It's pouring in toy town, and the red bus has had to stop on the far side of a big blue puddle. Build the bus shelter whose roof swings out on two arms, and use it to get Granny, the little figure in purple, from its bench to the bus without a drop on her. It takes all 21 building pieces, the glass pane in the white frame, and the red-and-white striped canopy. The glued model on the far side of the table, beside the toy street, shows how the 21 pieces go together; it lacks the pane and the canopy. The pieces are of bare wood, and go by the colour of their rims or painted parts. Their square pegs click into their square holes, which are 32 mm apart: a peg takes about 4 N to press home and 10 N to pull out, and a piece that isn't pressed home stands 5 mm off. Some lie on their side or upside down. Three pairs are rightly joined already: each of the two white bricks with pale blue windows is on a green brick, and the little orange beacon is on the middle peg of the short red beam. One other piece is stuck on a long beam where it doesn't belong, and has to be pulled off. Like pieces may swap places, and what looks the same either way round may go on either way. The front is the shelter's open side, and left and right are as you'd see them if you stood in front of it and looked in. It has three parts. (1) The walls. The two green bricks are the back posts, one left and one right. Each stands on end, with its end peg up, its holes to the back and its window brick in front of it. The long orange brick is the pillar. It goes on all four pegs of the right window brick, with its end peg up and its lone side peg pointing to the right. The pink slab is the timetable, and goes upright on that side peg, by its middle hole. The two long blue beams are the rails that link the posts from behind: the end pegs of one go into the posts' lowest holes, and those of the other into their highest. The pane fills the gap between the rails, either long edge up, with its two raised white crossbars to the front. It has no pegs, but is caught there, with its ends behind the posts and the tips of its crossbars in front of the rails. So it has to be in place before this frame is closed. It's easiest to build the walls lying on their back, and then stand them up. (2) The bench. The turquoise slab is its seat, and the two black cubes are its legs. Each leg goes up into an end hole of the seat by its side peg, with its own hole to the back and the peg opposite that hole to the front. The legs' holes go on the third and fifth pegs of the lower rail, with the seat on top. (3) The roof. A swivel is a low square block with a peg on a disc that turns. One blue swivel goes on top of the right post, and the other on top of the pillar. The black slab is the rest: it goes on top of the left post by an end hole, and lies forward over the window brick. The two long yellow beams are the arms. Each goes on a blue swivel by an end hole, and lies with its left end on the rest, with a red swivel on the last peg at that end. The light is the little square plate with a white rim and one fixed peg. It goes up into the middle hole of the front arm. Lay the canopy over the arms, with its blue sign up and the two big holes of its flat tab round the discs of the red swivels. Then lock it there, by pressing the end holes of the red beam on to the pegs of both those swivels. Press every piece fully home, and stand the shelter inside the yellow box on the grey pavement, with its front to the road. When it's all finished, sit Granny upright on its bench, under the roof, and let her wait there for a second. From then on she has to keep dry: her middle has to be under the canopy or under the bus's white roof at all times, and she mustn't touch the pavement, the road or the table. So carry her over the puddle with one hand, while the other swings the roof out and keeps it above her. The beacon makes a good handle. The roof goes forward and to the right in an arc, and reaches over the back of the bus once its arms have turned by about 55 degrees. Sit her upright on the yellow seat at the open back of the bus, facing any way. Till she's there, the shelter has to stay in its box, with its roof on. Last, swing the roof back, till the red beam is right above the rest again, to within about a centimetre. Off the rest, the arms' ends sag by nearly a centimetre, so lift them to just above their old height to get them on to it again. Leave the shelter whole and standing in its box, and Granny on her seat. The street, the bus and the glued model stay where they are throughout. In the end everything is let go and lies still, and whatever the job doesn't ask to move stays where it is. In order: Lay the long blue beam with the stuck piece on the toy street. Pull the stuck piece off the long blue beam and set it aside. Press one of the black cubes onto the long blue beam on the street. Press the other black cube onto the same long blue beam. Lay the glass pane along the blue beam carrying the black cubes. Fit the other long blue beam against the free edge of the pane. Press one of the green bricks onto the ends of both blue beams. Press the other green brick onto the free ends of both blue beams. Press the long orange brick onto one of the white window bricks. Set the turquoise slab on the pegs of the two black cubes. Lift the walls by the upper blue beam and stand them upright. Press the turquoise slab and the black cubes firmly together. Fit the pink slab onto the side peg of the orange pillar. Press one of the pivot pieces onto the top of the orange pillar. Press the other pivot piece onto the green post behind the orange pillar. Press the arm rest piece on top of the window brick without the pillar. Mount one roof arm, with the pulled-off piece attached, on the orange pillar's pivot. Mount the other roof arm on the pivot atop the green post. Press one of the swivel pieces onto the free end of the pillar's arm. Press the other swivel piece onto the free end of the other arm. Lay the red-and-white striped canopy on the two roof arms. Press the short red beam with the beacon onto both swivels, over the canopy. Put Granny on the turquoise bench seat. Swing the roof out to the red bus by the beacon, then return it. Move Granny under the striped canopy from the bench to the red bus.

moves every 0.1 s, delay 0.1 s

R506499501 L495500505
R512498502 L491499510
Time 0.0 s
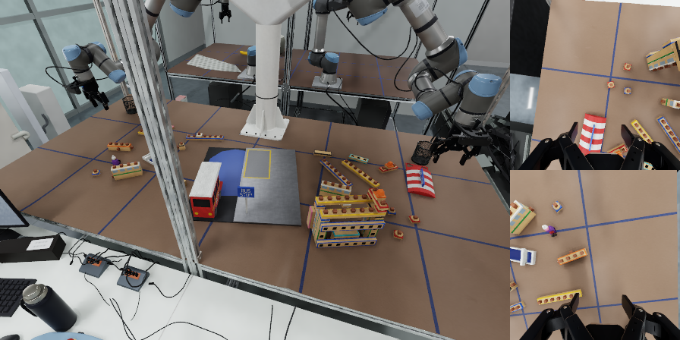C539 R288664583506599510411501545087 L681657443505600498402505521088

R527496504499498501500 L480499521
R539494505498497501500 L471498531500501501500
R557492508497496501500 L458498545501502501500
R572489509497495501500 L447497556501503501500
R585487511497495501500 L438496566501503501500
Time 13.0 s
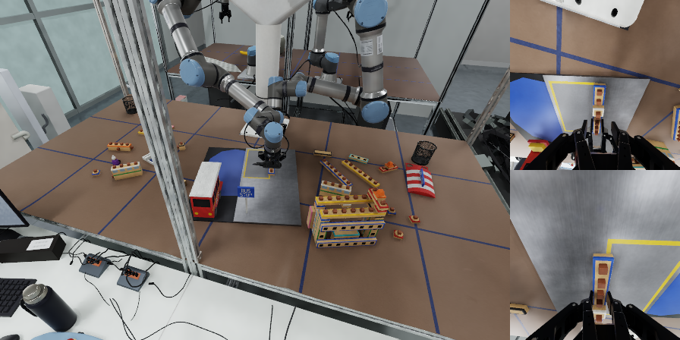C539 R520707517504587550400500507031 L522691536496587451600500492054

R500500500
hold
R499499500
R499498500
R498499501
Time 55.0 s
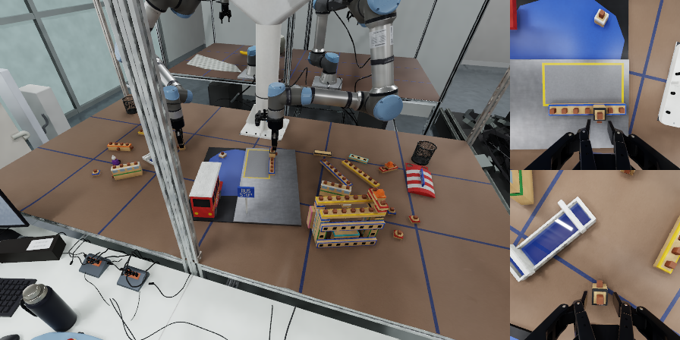C539 R395708558500600500478500597056 L525693529502600501514498599038

R501501500499500500460 L565487476500525501500
R502500500499500500460 L577491472500530501500
L586494469500534501500
R501499500500500500460 L592496467500537501500
R502499500500500500468 L595497466500538501500
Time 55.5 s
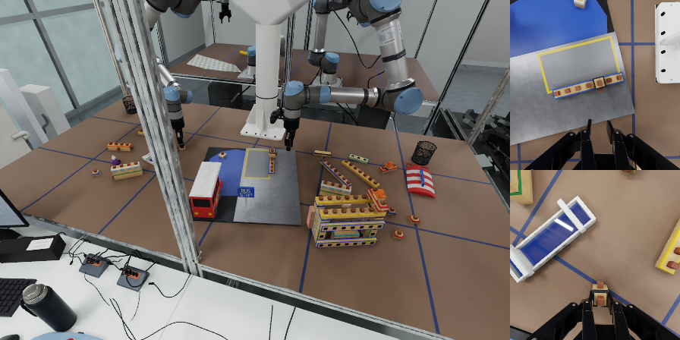C539 R395709558500600500478500597032 L545690522502600501540499592036

R501499500500500500468 L597498465500539501500
R501499500500500500468 L597499465500539501500
L593503467500537501500
L589506468500535501500
L579511472500531501500
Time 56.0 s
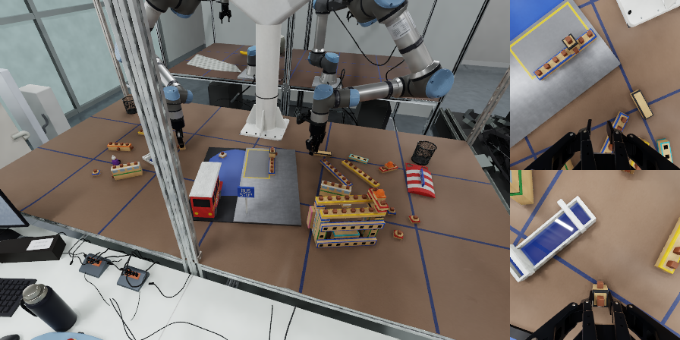C539 R395708558500600500478500597032 L573690511501600500572499569036

L572515475500528500500
L561517479500523500500
L551517482500520500500
L539514487500515500500
L529512490500511500500
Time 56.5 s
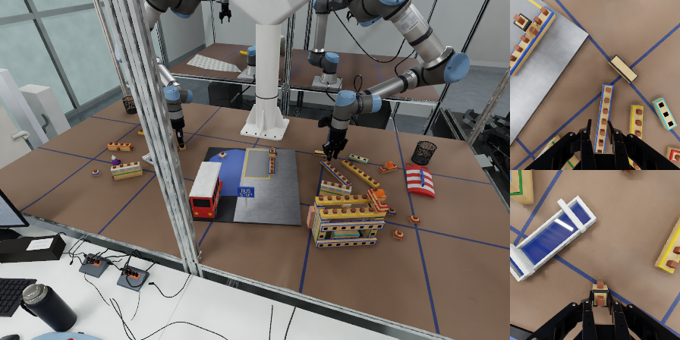C539 R396708558500600500478500597032 L593694503500600500589500546036

L519508494500507500500
L512505496500504500500
L507503498
L504502499
L503501499
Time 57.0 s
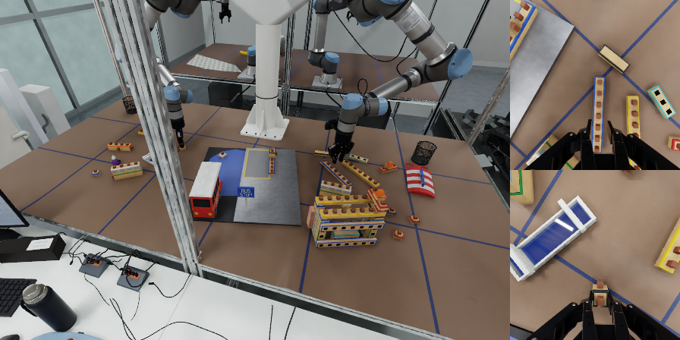C539 R396708558500600500478500597032 L599696501500600500592501539036

L502501499
hold
hold
hold
hold
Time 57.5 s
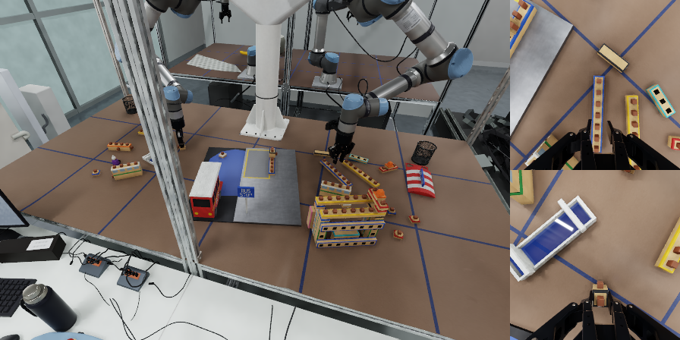C539 R396708558500600500478500597032 L600696501500600500592500539036

hold
R500494500
R500487500
R505477499500497500490
R509469497500494500490
R519468494500487500490
R528468491500481500490
R542468486500473500490
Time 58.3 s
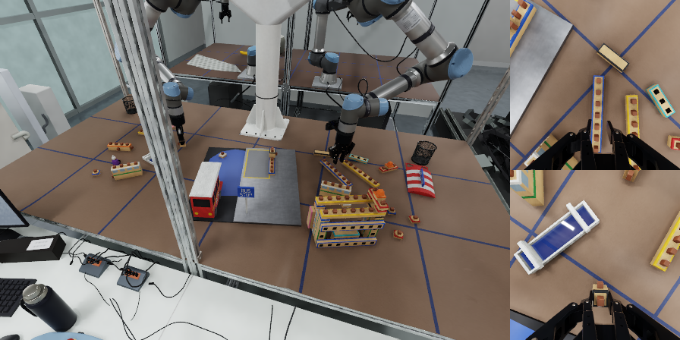C539 R398702557500600500473500596032 L600696501500600500592500539036

R553467482500466500490
R567470478500457500490
R577473474500451500490
R584480472500446500490
R589487471500443500490
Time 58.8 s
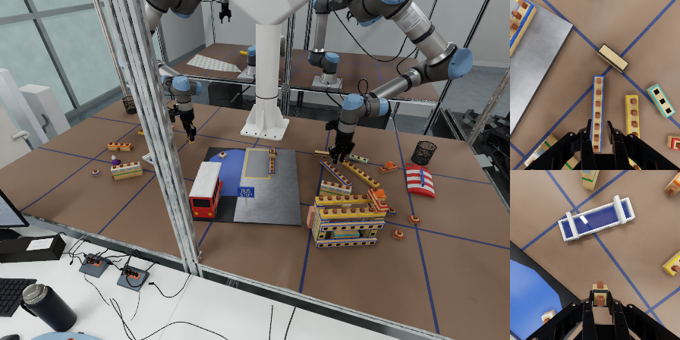C539 R414693551500600500440500580032 L600696501500600500592500539036

R591492470500441500490
R592496470500440500490
R593498470500440500490
R593499470500440500490
R593499469500440500490
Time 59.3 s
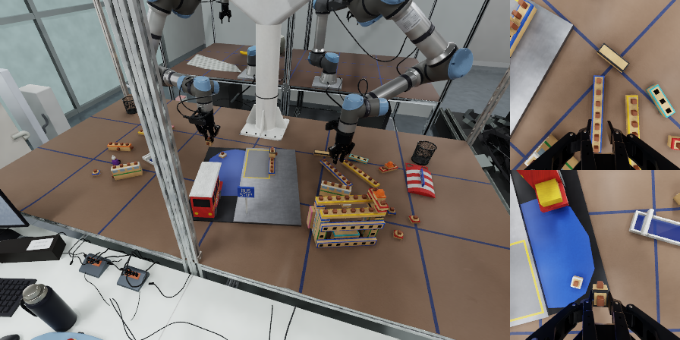C539 R441691542500600500405500531032 L600696501500600500592500539036

R593499469500440501490
R594499469500440501490
R594499469500440501490
R594499470500440500490
R594499470500440500490
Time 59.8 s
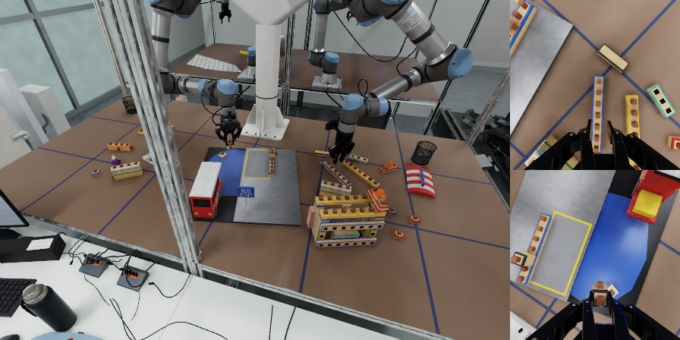C539 R469691532500600500405500469032 L599696501500600500592500539036

R593500470500440500490
R593502470500440500490
R588506471500443500490
R584510472500446499490
R575513475500452499490
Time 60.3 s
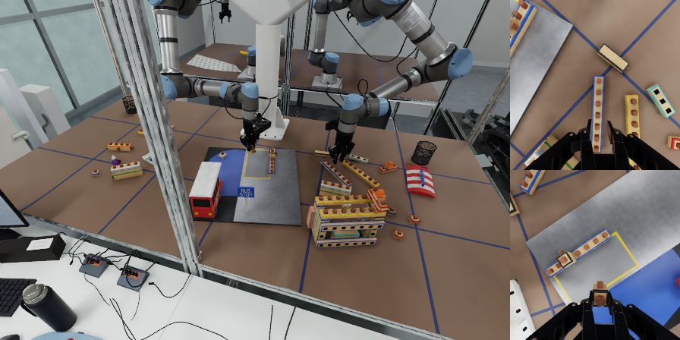C539 R496692523500600500440500420032 L599696501500600500592500539036

R568516478500457499490
R557516482500464499490
R548515485500469499490
R537512489500477499490
R528509492500483499490
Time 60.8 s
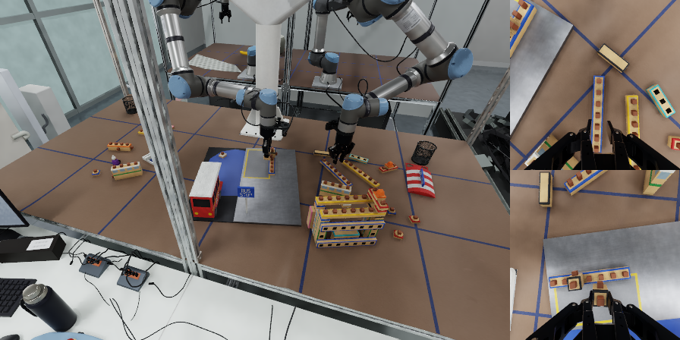C539 R515697516501600500480500402032 L599696501500600500592500539036

R518505495500489499490
R511503497500493500490
R506501499500496500490
R504500500
R503499500
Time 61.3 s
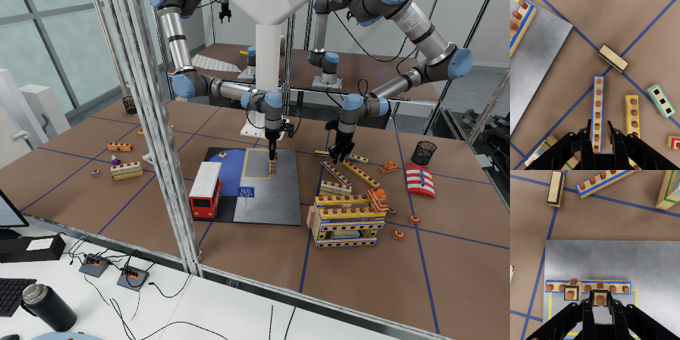C539 R520699514501600500491501400032 L599696501500600500592500539036

R502499500
hold
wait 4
R498501499499500501490
R496502498499499502490
R496502498
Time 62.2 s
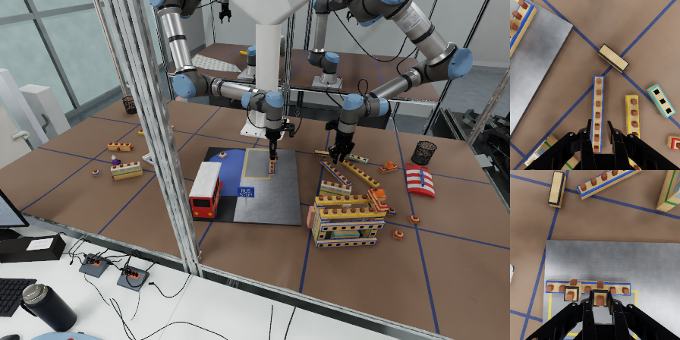C539 R521698514501600500492500400032 L599696501500600500592500539036

R497502498
R498501499
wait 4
R500501500
R500502500
R500502500
hold
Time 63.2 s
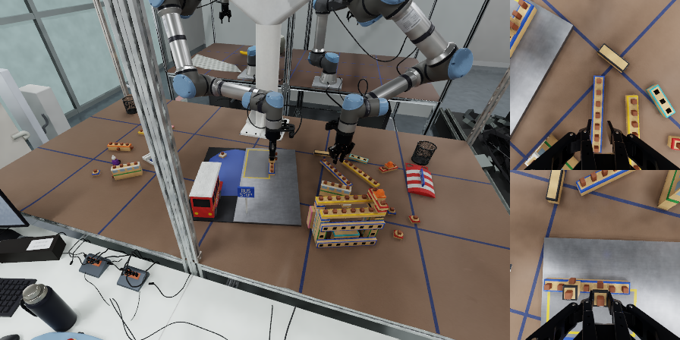C539 R520699514500600500493500400032 L599696501500600500592500539036

hold
hold
R501501500
hold
R500502500
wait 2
R500502500
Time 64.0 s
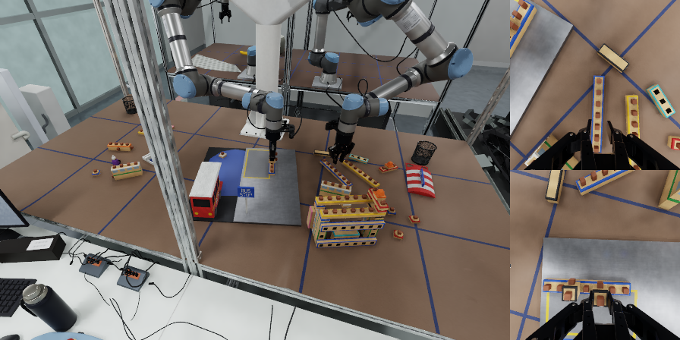C539 R520700514500600499493499400032 L599696501500600500592500539036

hold
R500502500
R500502500
R500502500
R500502500
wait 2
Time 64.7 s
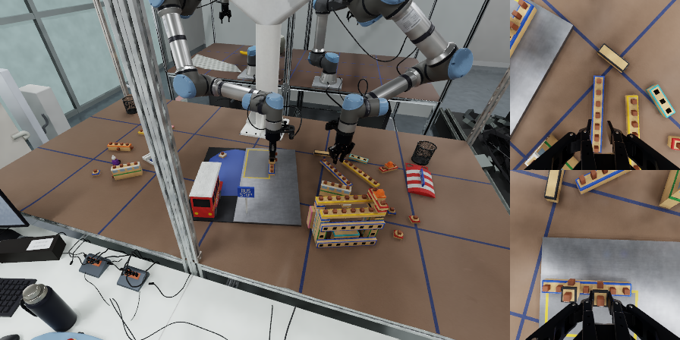C539 R520701514500600500493499400032 L599696501500600500592500539036

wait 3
R500501500
R500502500
R500503500
R500504500
R499504500
R499504500
R499504501
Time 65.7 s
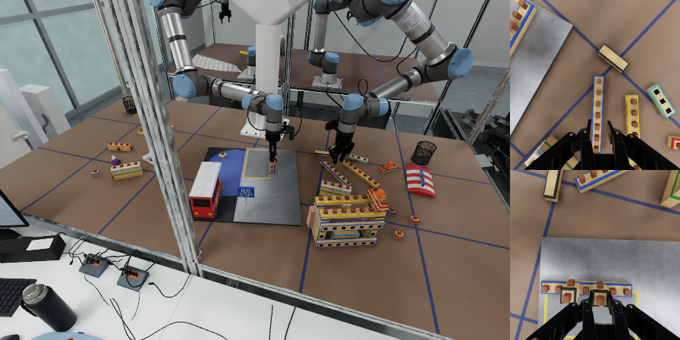C539 R520701514500600499493499400032 L599696501500600500592500539036

R499504501
R499504501
R498504501
R498504501
R498504502
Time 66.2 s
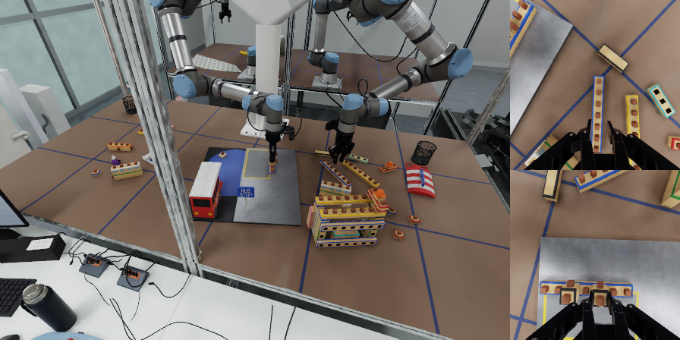C539 R521702514500600499493499400032 L599696501500600500592500539036

R497504502
R497504502
R497504502
R497505502
R500500500
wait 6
R500500500500500500514
R500500500500500500513
R500500500500500500513
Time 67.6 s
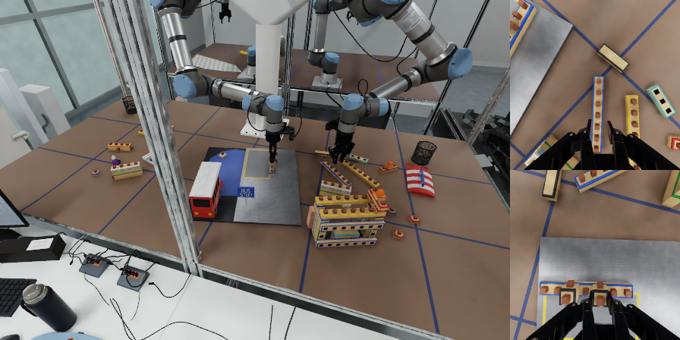C539 R521702514500600499493499400032 L599696501500600500592500539036

R500500500500500500513
R500500500500500500513
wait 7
R500494500
R500487500
R498475500
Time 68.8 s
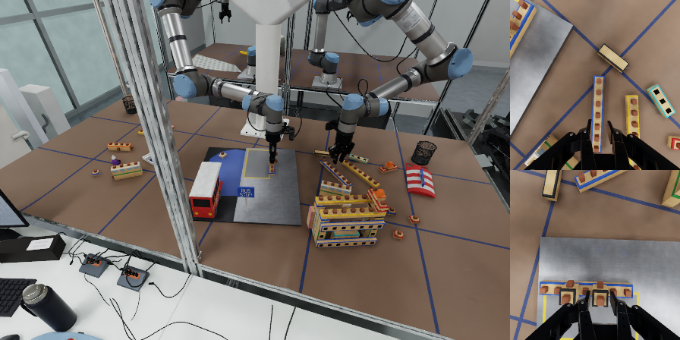C539 R521702514500600499493499400045 L599696501500600500592500539036

R497465500500501500500
R490464499500504500488
R483467499500507500488
R470475499500513500488
R459483499500518500490
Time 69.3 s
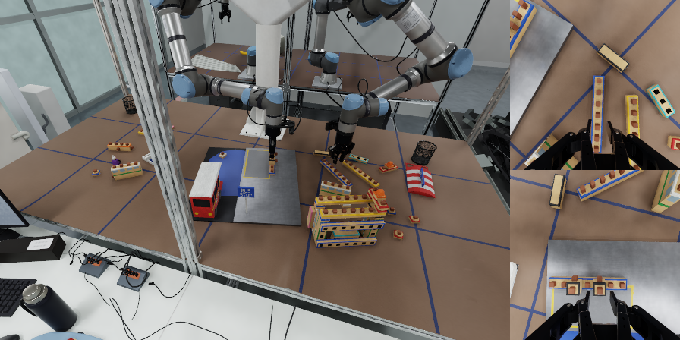C539 R519693514500600499491499400041 L599696501500600500592500539036

R444487499500525500500
R432490498500530500500
R418491498500537500500
R408492498500542500500
R400494498500545500500
